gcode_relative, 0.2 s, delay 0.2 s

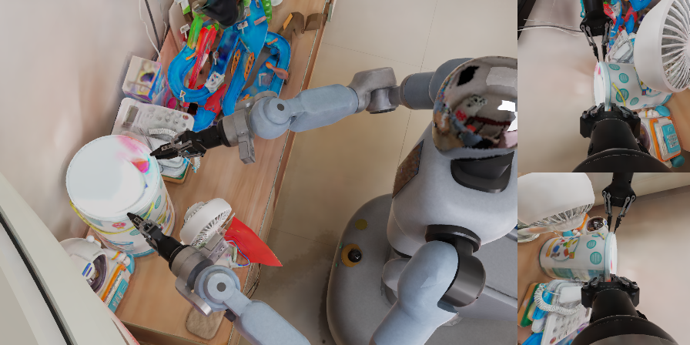R 672 22 569, 86 41 -30, 27 13 95, 19. L 673 187 569, 85 -43 -30, -27 14 -95, 18. Camera 253 623 1959, 11 -41 -91, -97 -26 0

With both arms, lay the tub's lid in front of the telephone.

T1 G91 G1 X-0.2 Y-0.1 Z14.9 A0.0 B0.0 C0.0 S0.0
T2 G91 G1 X0.2 Y-0.2 Z15.6 A0.0 B0.0 C0.0 S0.0
